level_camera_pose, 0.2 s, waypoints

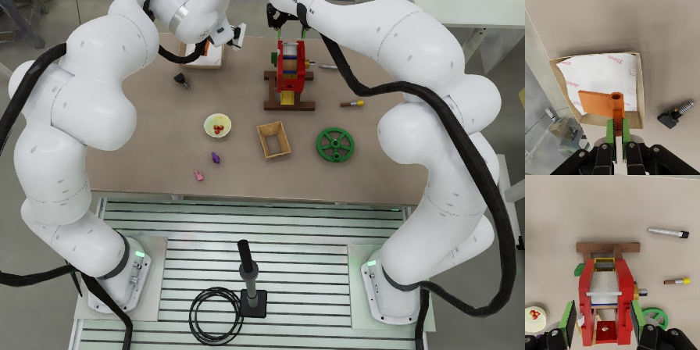R 89 849 779, -1 100 0, 100 1 -1, 64. L -189 980 848, -25 94 25, -10 23 -97, 12. Camera 1076, 1 92 38, 100 -1 0
R522712445499600500600501499064 L453745462475594525490523403012

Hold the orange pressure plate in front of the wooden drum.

L453744462475594524490522403000
